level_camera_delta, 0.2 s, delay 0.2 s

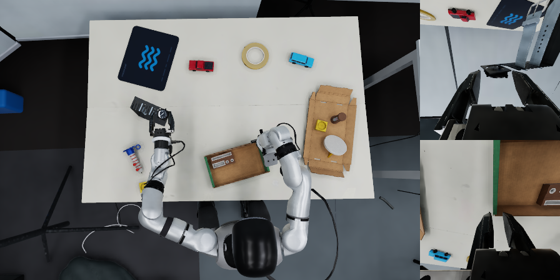R 201 1140 108, 3 100 1, -96 3 -27, 19. L -176 1034 205, -2 18 98, -100 6 -4, 55. Camera 1222, 0 99 11, 100 0 0

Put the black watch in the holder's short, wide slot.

R500500500500500500499 L500501500500500500460
